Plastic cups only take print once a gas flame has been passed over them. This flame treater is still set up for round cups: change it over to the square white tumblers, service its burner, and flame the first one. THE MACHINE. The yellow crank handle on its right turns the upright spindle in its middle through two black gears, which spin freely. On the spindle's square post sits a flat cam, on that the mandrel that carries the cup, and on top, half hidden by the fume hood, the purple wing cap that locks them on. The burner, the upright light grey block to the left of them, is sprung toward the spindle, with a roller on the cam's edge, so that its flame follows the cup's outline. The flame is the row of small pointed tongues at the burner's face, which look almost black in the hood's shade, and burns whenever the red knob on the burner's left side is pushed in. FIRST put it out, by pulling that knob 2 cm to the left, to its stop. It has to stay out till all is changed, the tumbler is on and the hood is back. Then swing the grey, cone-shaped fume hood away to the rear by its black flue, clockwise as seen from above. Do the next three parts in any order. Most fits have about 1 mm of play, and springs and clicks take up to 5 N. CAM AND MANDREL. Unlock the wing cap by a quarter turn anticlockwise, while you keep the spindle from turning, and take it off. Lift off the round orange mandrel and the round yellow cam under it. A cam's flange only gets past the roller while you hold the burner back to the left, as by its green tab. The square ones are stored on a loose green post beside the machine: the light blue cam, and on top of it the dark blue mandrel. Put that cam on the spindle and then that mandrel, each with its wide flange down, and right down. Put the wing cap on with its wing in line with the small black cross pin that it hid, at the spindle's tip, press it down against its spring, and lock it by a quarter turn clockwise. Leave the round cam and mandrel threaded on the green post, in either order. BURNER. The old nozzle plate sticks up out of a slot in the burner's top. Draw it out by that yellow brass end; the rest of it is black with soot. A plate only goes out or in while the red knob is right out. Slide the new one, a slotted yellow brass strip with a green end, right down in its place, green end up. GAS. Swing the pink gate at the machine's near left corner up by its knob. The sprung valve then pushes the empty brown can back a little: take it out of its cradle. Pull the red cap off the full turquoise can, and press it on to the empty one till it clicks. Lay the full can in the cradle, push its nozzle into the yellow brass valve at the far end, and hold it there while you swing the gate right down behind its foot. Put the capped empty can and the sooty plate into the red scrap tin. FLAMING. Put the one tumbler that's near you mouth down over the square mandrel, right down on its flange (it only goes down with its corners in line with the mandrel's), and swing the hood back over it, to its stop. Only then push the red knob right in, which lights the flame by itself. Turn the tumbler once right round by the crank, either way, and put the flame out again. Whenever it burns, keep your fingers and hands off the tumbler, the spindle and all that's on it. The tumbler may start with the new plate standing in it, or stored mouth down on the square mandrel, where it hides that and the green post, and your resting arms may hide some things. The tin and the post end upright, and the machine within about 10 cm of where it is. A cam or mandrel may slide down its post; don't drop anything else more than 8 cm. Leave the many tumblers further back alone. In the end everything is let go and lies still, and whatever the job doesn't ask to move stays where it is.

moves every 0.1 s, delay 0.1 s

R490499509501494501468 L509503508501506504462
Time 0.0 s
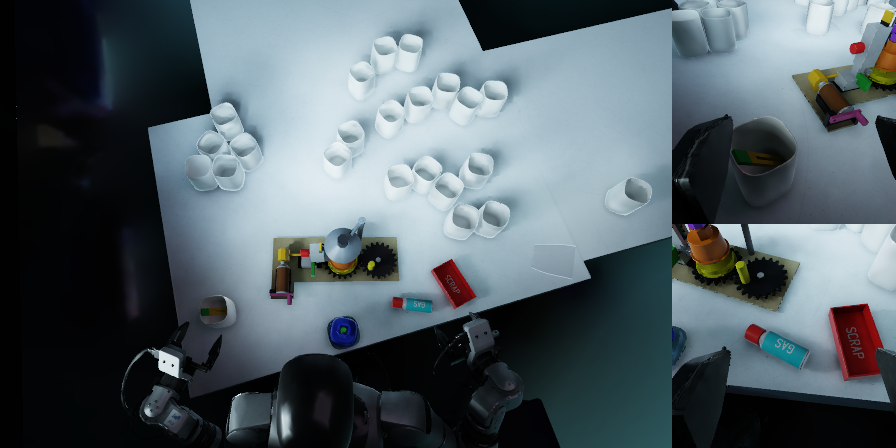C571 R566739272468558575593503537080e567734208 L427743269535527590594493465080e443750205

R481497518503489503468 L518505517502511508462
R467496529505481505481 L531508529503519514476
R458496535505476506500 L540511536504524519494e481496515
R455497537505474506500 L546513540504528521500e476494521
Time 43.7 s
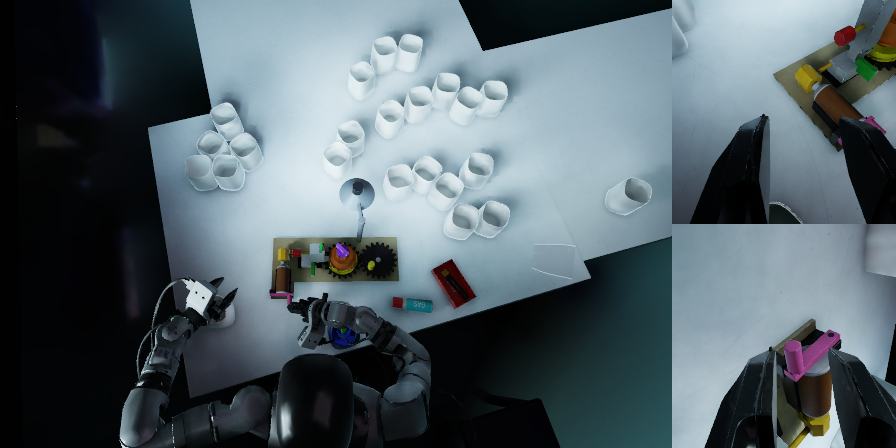C571 R472776285432570519431429513027e544747253 L439746295549550572582501443038e418699221

L502500499
hold
hold
R498503504
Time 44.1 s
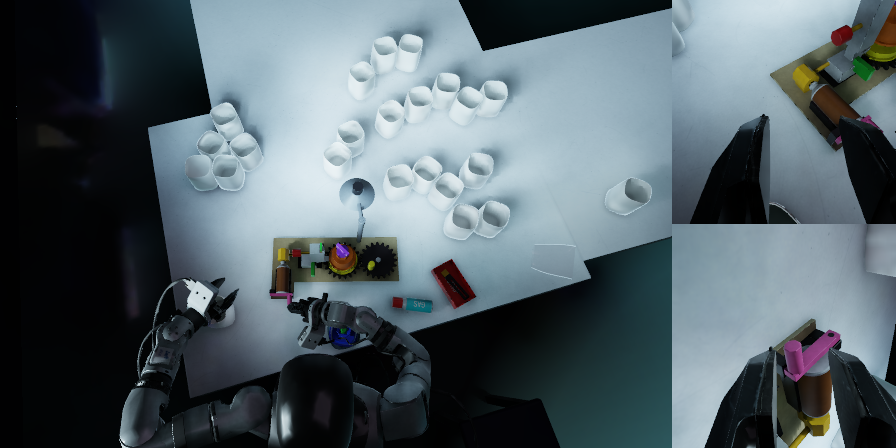C571 R472776285432570519431429513027e544747253 L440746295549550571582500443038e418699221

R497507509
R495509512
R494509513500499501500
R496507509
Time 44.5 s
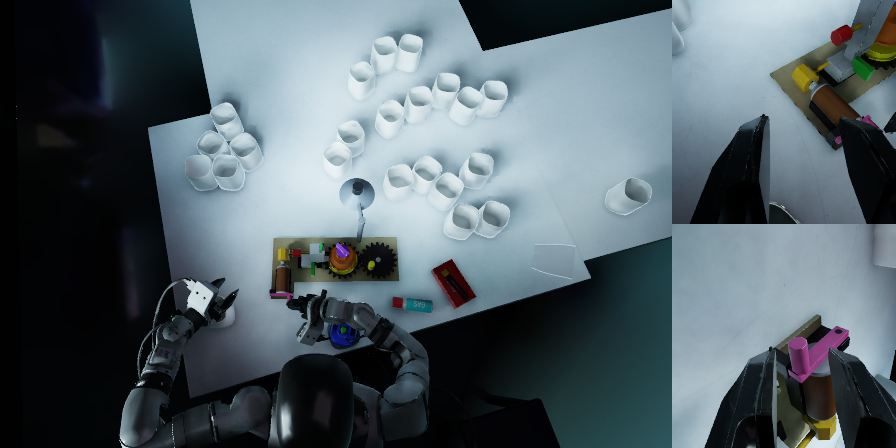C571 R471779288432570519431429514027e542746255 L440746295549550571582500443038e418699221

R494508506
R491508504
R491507503
R496504503501500500484
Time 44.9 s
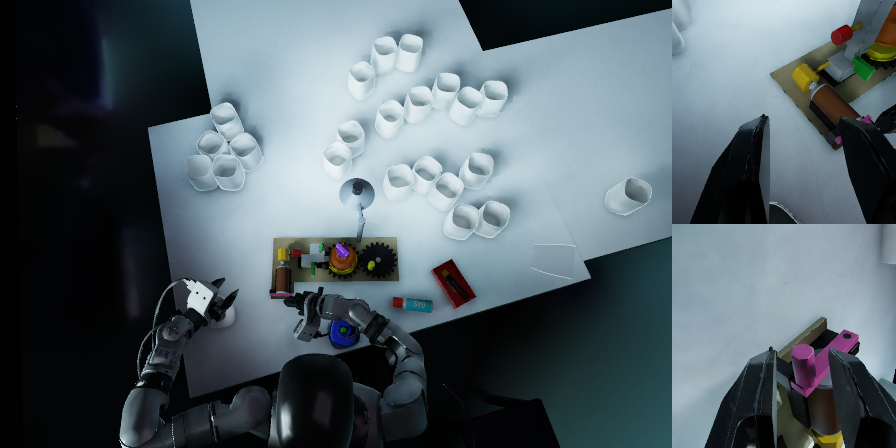C571 R469782289431570518431429514027e540746256 L440746295549550571582500443038e418699221

R499500502501500500484
R499497502501500501491
hold
hold
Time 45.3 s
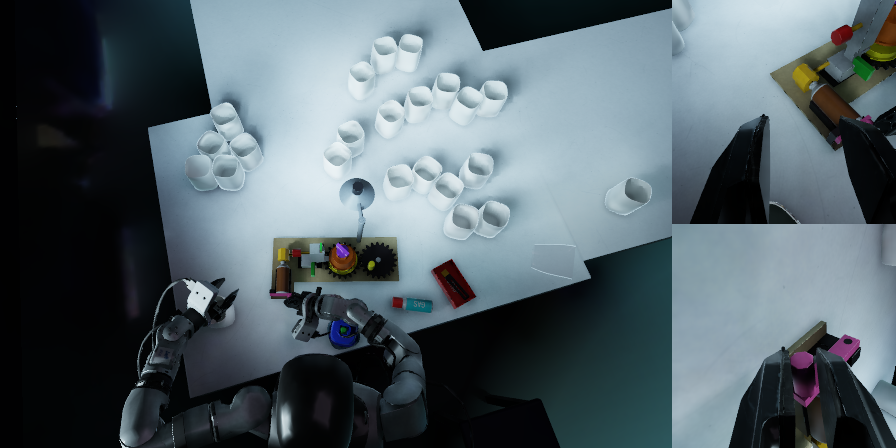C571 R468782290431570518432428514014e538745257 L440746295549550571582500443038e418699221

hold
R498489501502497497500
R495478501504495495500
R488472501505494495500
R481470501505494497500
R477475501504494499500
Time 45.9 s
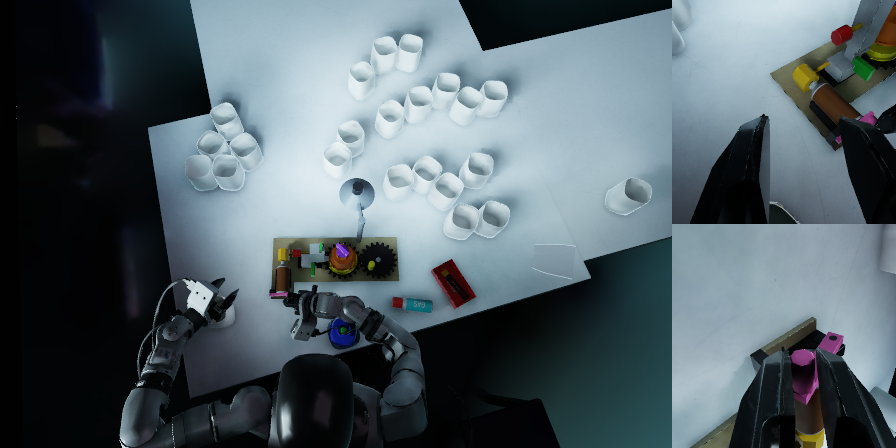C571 R467777290438576517423436506014e536743260 L440746295549550571582500443038e418699221

R474479500504495501500
R481490500502496499500
R484494500502497499500
R483496500502496498514
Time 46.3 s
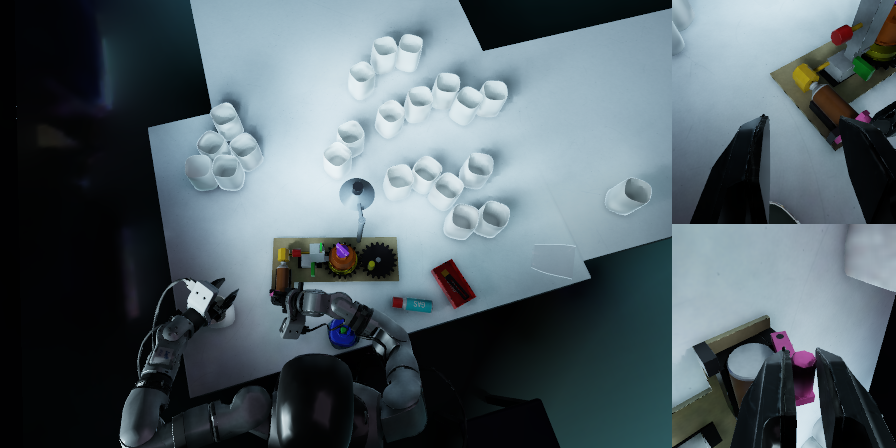C571 R460772290437576517423436499013e531741263 L440746295549550571582500443038e418699221

R483498500502496498513
R484500500502497498508
R490500500
R507483497
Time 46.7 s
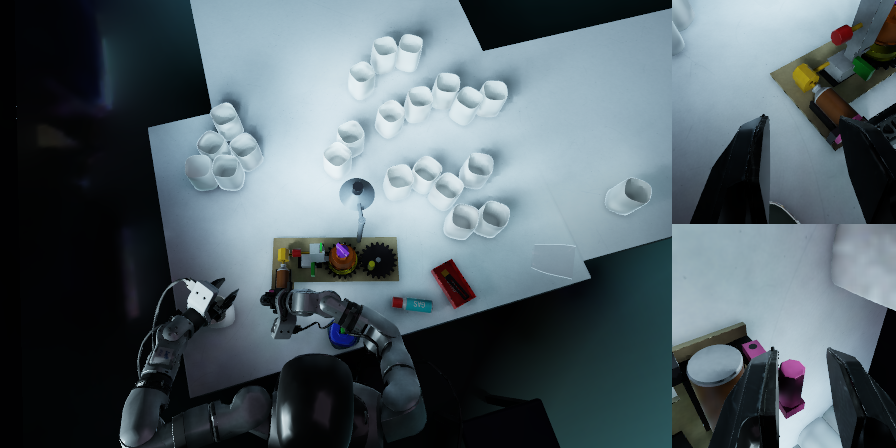C571 R455771290438577516422438495025e527739264 L440746295549550571582500443038e418699221

R523466494
R518467493
R504480495500499503500
R498493498
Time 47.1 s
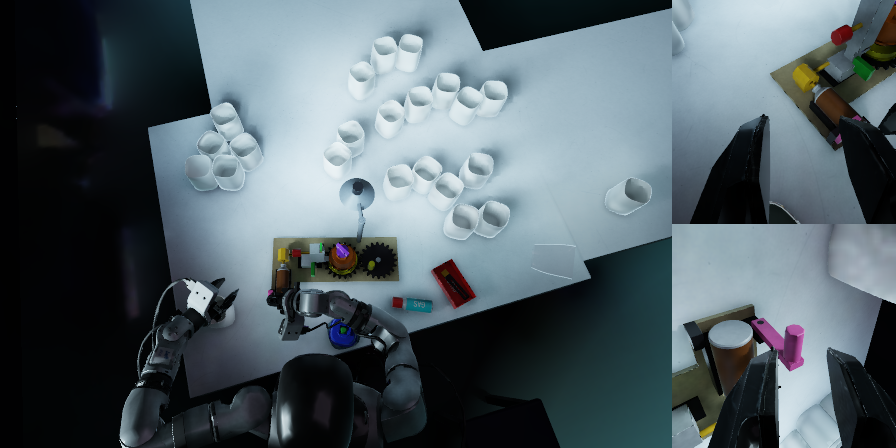C571 R461764288439577517421439493025e531739265 L440746295549550571582500443038e418699221

R499497501
R498496501
R498497501
R499497500
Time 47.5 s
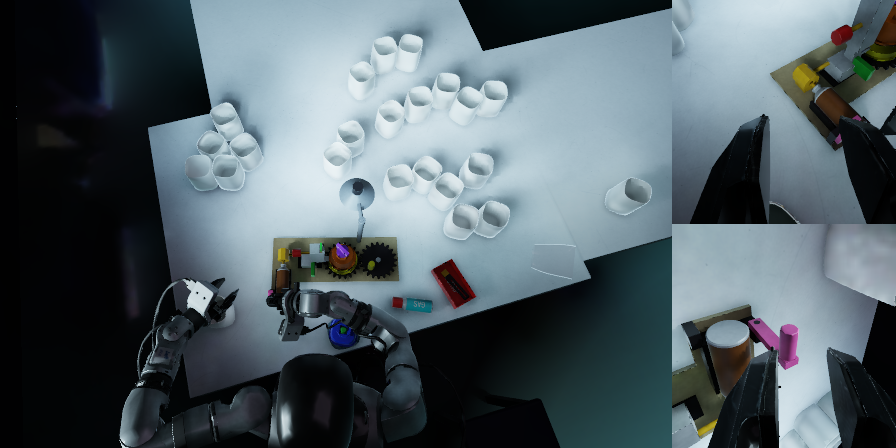C571 R461763288439577517421439493025e531739265 L440746295549550571582500443038e418699221

hold
hold
hold
hold
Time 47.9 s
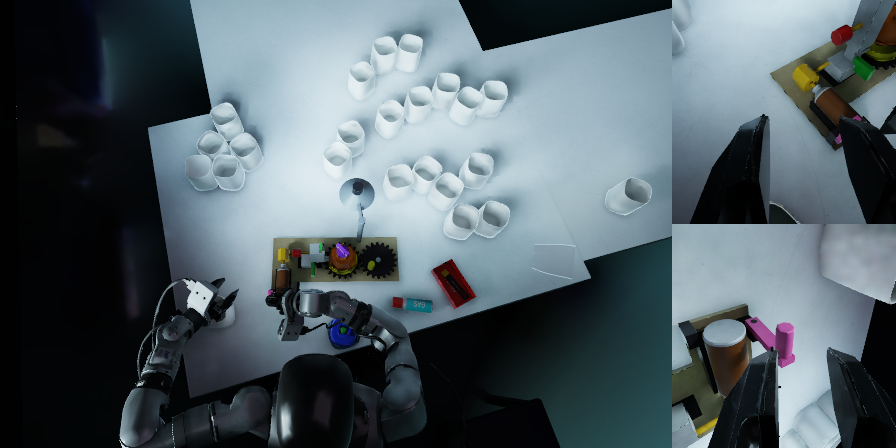C571 R461763288438577517422438494025e531739265 L440746295549550571582500443038e418699222

R512502503497506499531 L513499505502505497514
R524505507494513497531 L526499510505510494514
R539507510490522496517 L544498517510517490508
R548508514488528495500 L553496521513520487500
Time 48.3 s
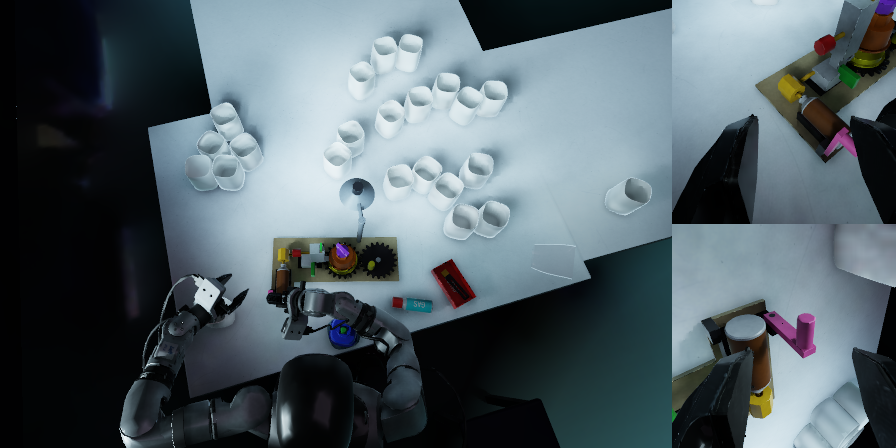C571 R468765290443580520420441509055e535741262 L448746298560544566575498433052e417700229

R553507514487531495500 L549496520513519488500
R556507516487532494500 L537495518512515489500
R558508512486532494500e524499493 L515495512508506494500
R560508512487533493500e527495495 L504495507505501497500
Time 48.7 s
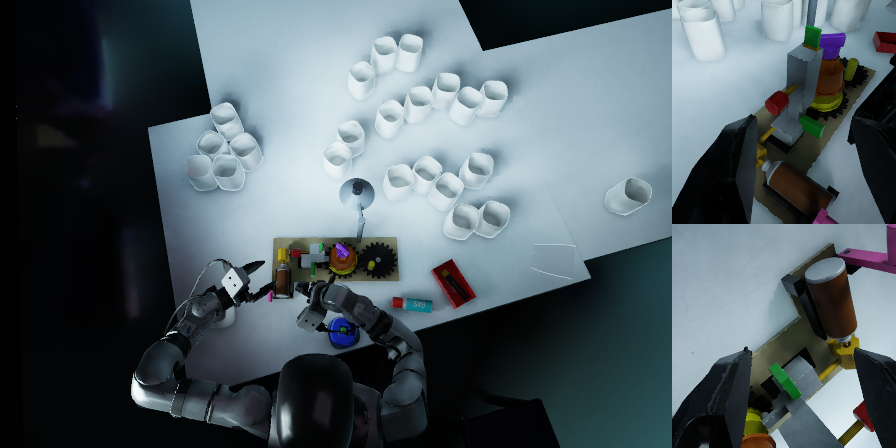C571 R487768296459588525426452547055e542743258 L465746304579527555558498418052e418703243

R558509504486532494500 L498496503
R555509499486530495500 L498498502
R553507497489528495500 L499498502
R549506496491525495500e525489493 L499498501
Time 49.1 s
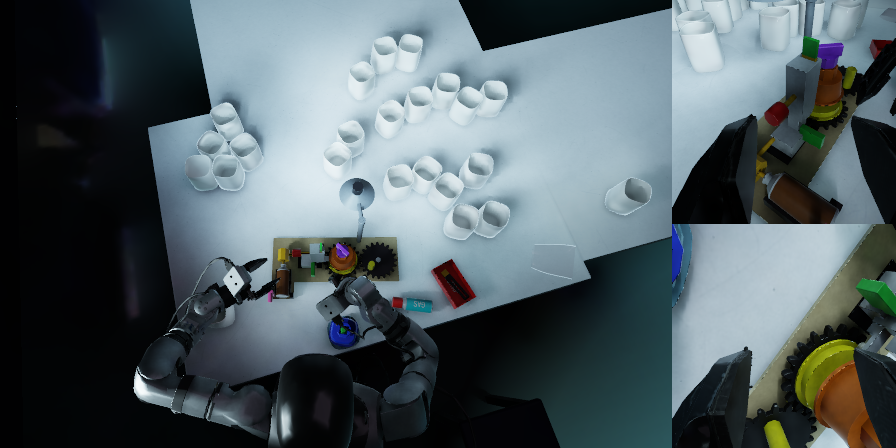C571 R505771297473594523444466575055e550742256 L464746304578526556559499419052e418704245

R551507491490525495500e530484493 L499499501
R553509485488526495500 L500498501
R550509484488525496500
R548508485489523496500
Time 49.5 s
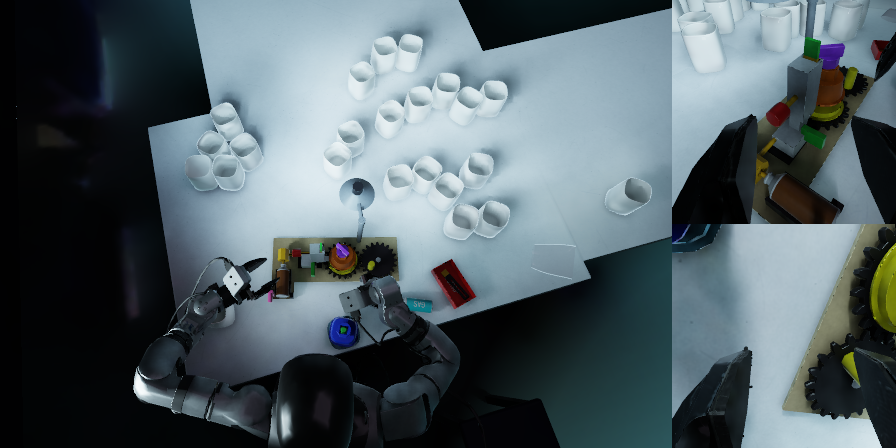C571 R526773294487598516472481594055e560737252 L464745304578526557559500419052e418704245

R544506488491521496500
R540505490493519496500
R539505491493518496500
R539506491493518496500e515484493
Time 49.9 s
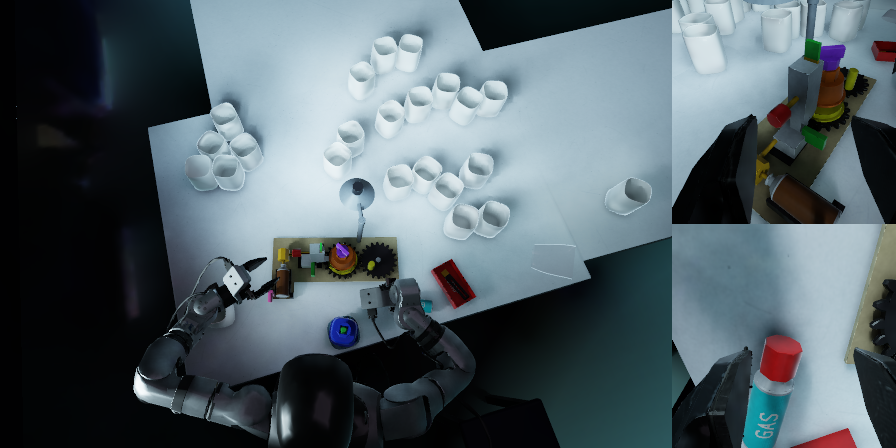C571 R539775290494600508493492599055e566733249 L464745305578526557559500419052e418704245

R536505492494516496500e514482495
R532505491494515496500
R519504495496509498500
R513502498498505498500
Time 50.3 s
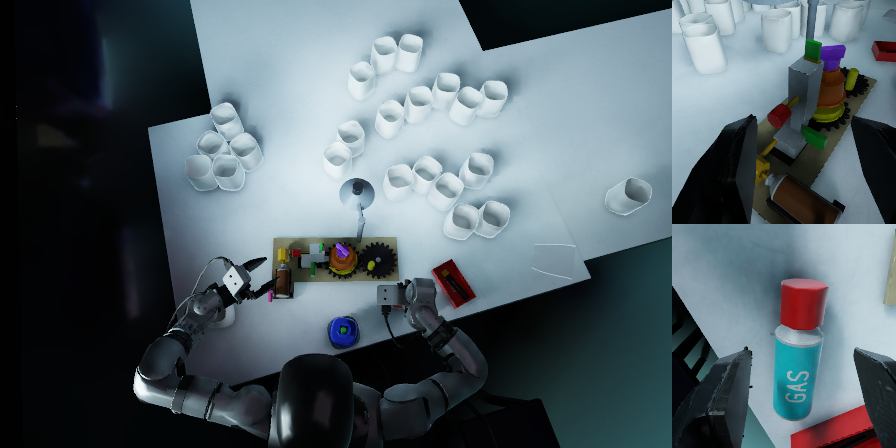C571 R548776287498600501509499600055e570729247 L464745305578526557559500419052e418704245

R509501500500502498500
R508500501500502498500
R508500501500502497500
R508500501500502497500
